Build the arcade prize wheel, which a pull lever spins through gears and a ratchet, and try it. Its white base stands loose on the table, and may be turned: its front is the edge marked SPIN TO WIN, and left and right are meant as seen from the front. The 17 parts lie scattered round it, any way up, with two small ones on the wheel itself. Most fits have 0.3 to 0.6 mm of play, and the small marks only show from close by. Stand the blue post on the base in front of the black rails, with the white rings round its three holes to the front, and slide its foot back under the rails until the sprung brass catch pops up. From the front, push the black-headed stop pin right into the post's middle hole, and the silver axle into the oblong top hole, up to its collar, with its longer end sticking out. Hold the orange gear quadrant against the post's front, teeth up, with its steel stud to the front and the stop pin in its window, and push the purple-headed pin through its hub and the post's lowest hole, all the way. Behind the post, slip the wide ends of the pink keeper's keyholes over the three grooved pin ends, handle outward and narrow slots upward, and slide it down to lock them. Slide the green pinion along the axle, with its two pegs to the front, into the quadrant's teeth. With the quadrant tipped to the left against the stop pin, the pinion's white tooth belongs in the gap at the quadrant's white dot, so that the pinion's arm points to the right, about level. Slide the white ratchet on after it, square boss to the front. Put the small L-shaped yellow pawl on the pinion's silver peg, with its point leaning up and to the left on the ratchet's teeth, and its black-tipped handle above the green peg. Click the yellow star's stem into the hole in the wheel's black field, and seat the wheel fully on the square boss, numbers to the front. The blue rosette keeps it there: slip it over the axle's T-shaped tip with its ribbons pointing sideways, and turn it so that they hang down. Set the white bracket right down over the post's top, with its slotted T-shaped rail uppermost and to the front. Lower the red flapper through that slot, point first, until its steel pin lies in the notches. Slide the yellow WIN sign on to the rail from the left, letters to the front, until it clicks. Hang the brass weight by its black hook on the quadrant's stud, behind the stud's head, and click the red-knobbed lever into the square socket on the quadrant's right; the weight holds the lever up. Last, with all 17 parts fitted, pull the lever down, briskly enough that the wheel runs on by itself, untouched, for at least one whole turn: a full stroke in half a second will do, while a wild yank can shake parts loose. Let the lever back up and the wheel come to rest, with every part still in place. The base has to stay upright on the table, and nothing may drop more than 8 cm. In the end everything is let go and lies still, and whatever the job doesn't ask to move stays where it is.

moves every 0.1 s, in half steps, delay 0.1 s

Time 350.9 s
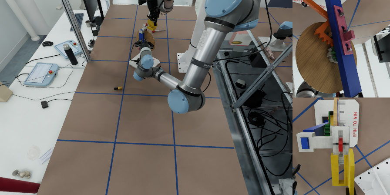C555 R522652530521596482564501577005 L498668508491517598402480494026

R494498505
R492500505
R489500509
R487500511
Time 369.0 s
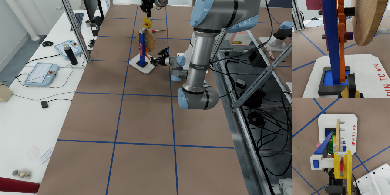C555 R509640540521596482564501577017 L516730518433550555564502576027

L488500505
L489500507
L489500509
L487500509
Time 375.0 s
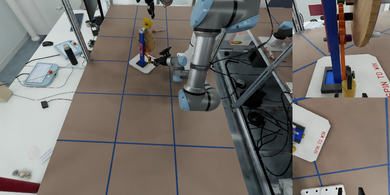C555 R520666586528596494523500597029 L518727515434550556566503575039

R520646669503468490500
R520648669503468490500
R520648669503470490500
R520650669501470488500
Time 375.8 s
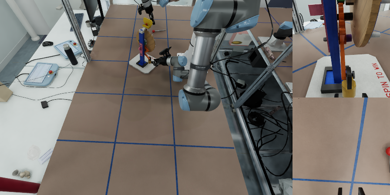C555 R524702625536593503496498600029 L518727515434550556566503575039

R522648667499470486500
R520640657499472486500
R520632649499474486500
R517614627499478488500
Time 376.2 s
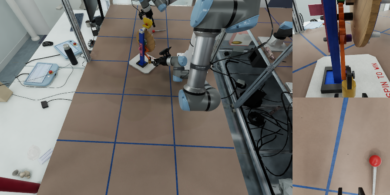C555 R527719645541591508484499599029 L518727515434550556566503575039

R516598611499480490500
R513574585499486492500
R509556565499488494500
R507536544500494496500
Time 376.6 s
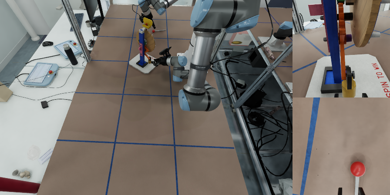C555 R528731658544589511476500597029 L518727515434550556566503575039

R505522526
R503512514
R501506508
R500504504
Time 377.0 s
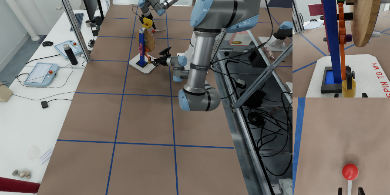C555 R529735662545589511474501597029 L518727515434550556566503575039

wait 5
R506510501504500502500
R512522501508500501500
R516530502510500503500
R521536504510500503500
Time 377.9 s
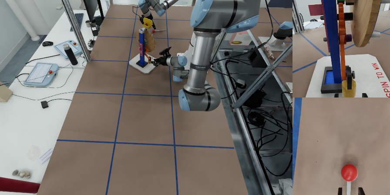C555 R530736663545588513474500597029 L518727515434550556566503575039

R521538506506500501500
R521540506
R519536506
R517534506
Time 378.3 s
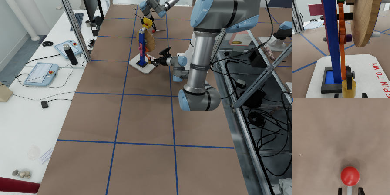C555 R532741663544588515474497596029 L518727515434550556566503575039

R513528505
R511524505
R508516503
R504510504
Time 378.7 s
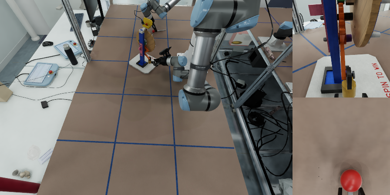C555 R534744664544588515474496596029 L518727515434550556566503575039

R502506502502500502471
R500502500502500502471
R500502500502500502471
hold
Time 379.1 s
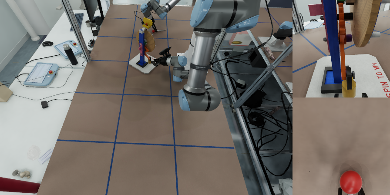C555 R534745664544588516474496596024 L518727515434550556566503575039

R500500500500500500481
R500498498500500500493
R500498498500500500493
R500480500500500500493
R500462500
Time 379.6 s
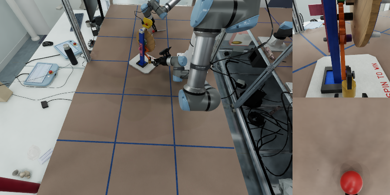C555 R534745664544588516474495596008 L518727515434550556566503575039

R500440500
R498422500
R495404488502502502493
R492392479504504502493
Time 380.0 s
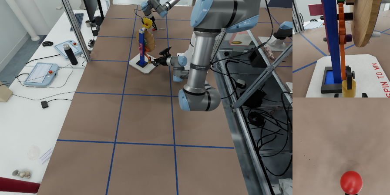C555 R534739664544588516474495596008 L518727515434550556566503575039

R487368455511510505493
R481346434513512507493
R475328416517516510493
R474316406517518512493
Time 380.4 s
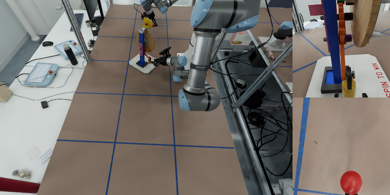C555 R533724659543588518477492597008 L518727515434550556566503575039

R465316397514518519493
R456320392510518523493
R444332385503516532493
R435344382498516538493
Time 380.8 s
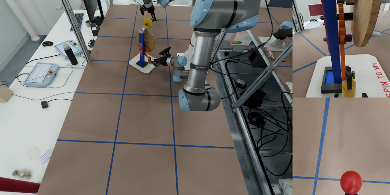C555 R529703646538590521485484598008 L518727515434550556566503575039

R423358379491514545493
R417370376483512550493
R408384375475510553493
R402394374470510555493
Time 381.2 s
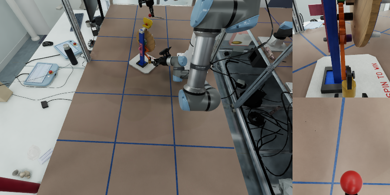C555 R520685632523596516493485599008 L518727515434550556566503575039

R398406374464508556493
R394412374460508557493
R393418377455506555493
R393422377452506555493
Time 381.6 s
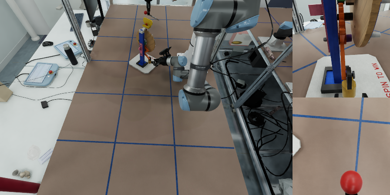C555 R508674617500600502499498600008 L518727515434550556566503575039

R393424377447506552493
R393426379443504550493
R393428381441504546493
R393428381438502545493
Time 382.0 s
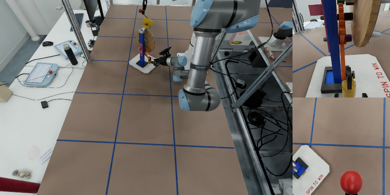C555 R495665601478596481499519598008 L518727515434550556566503575039

R393430381436500541493
R395432380434498539493
R395438378431494535493
R396442376429490534493
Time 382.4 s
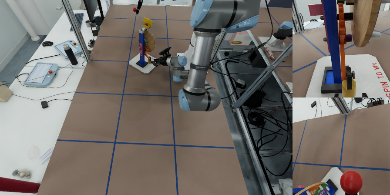C555 R483657586462582458493543590008 L518727515434550556566503575039

R400460376427482530493
R405474377427476528493
R420506390434470523493
R437532400440464520493
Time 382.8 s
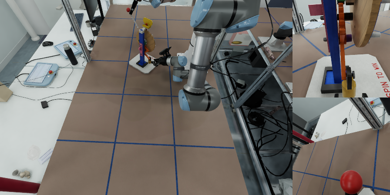C555 R470652571456560433481566572008 L518727515434550556566503575039

R464572421454460517493
R483606437465458516493
R501628454475458515493
R510642465483460514493
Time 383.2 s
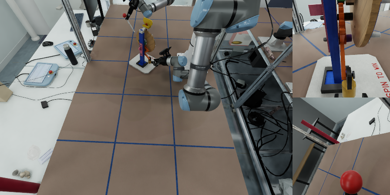C555 R464659560464541416466578553008 L518727515434550556566503575039

R517632472489466511493
R522620478491470511493
R526598477495478509493
R530580475497486506493
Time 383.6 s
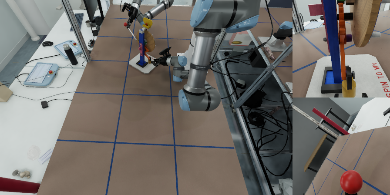C555 R466674557475534409455579542008 L518727515434550556566503575039

R530560475498490504493
R528546475
R520530482
R513518489
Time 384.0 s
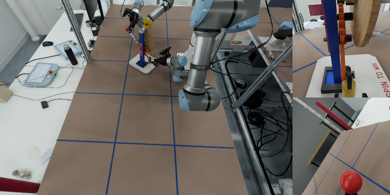C555 R469683554479532408451578539008 L518727515434550556566503575039

R507510493
R502504498
R500504498
R500502500
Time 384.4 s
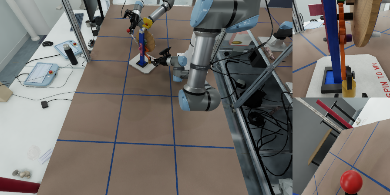C555 R471684553479532408451578538008 L518727515434550556566503575039

hold
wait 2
L495496490490506501500
L490494479478514502500
L479488458456526503500
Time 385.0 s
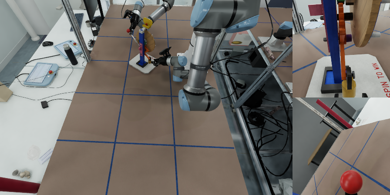C555 R471684553479532408451578539008 L518727515434550556566504575039

L471482437438538504500
L463476417422548502500
L460472404409556499500
L455470394407558494500
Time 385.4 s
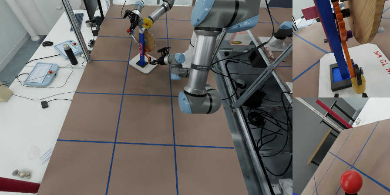C555 R471684553479532408451578539008 L515725509440562552576521562039

L452468388404556486500
L448466389407548476500
L444464389410540467500
L441462394419526454500
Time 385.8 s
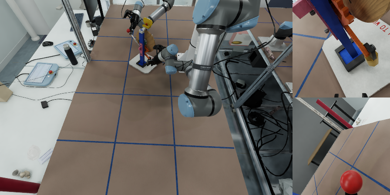C555 R471684552479532408451578539008 L509722496454582535588536531039

L437460398424514446500
L433458402433496437500
L432454409440482430500
L429454417450466425500
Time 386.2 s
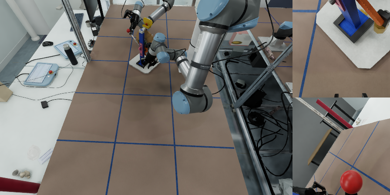C555 R471684552479532408451578539008 L501718484474596508596524513039

L428452423456452422500
L426448445465444419500
L426444464471438419500
L428438500481440419500
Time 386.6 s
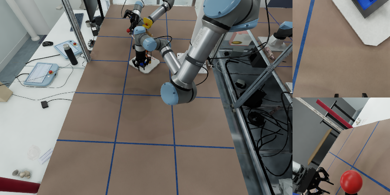C555 R471684553479532408451578539008 L492714474507599486596497527039

L430434527488444423500
L437432567494454428500
L444432596501464434500
L453434626506478441500
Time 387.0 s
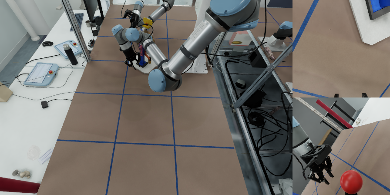C555 R471684553479532408451578539008 L484707476542590484582470549039

L461438645510490447500
L468440658513498452500
L473442666516504456500
L479446659516504462500
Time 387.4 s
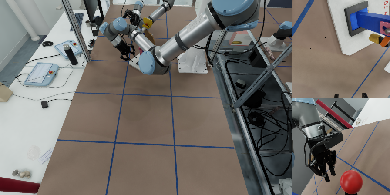C555 R471684553479532408451578539008 L479700492562578490570451552039

L481450649515504466500
L488458630513504470500
L492466613511504475500
L495474587510502481500
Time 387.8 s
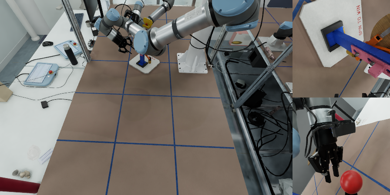C555 R471684553479532408451578539008 L476694510573568493562438548039

L497480567509502487500
L501486544505500491500
L501492526504500496500
L502496516
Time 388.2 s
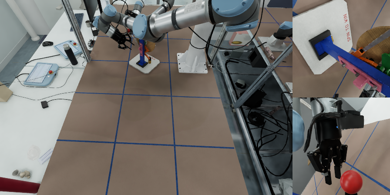C555 R471684553479532408451578539008 L475691518577564495558433545039

L503498510
L503500506
L503500506
L502500504
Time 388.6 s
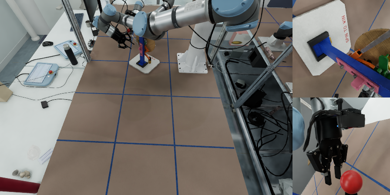C555 R471684553479532408451578539008 L475691519577563496558432545039

hold
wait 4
R500502498502504498493
R500506498504506496493
R502508496504506496493
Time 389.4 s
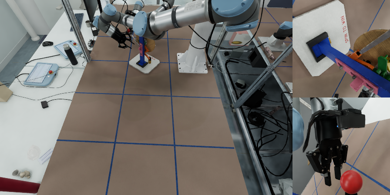C555 R470684553479533408451578539008 L475691520578563496558432545039

R506510495
R508510495
R508510495
R510510495
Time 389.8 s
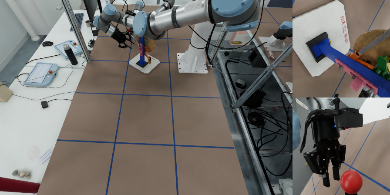C555 R470685552477534409453578541008 L475691520577563496558432545039

R508510495
R508508495
R508508495
R508508495
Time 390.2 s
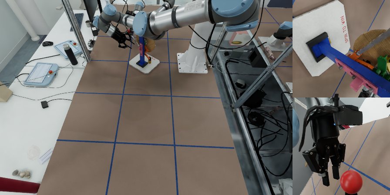C555 R471686551477534409453578541008 L476691520578563496558432545039

R508508495
R508506497
R506506497
R506506499
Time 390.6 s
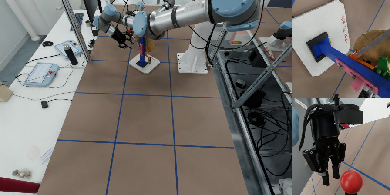C555 R471686551477534409453578541008 L476691520578563496558432545039

R506506499
R506506499
R506506499
R506506499
R506504499
R506504499
R506504499
R506504499
R506504499
R506504499
R504504498
R502502498498500502493
R498500498
R496498498498502502493
R492496503
R490492505
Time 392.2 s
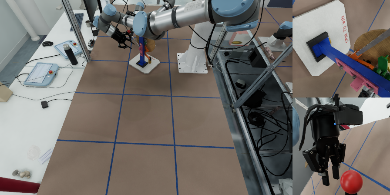C555 R471686551476534409453578541007 L475691520578563496558432545039

R491490507
R487486509
R489488507
R492492505
